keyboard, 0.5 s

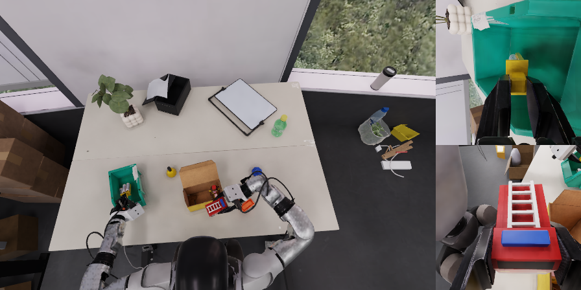R 1 800 140, -82 42 -39, -42 3 91, 40. L -385 925 199, -15 53 84, 22 84 -49, 14. Camera 1002, 0 90 43, 100 0 0

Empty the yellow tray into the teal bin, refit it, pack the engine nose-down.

R> x40 L> f6 w2 i5 q16 l28 x14
